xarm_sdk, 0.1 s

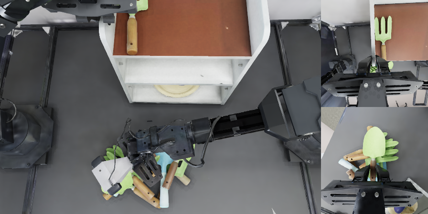R -101 82 73, -14 18 -97, 81 58 -1, 19. L 152 119 397, 34 1 -94, -3 -100 -2, 11. Camera -160 3 791, 31 2 -95, -1 -100 -2
right.set_servo_cartesian([-101.0, 82.2, 73.1, -179.3, -13.4, 125.5])
right.set_gripper_position(259)
left.set_servo_cartesian([151.8, 119.2, 396.6, -178.5, -19.8, -1.9])
left.set_gripper_position(149)

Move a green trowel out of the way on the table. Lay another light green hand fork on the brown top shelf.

right.set_servo_cartesian([-102.1, 85.8, 102.5, -179.9, -15.0, 125.6])
right.set_gripper_position(0)
left.set_servo_cartesian([151.9, 119.1, 396.4, -178.5, -19.8, -2.0])
left.set_gripper_position(0)
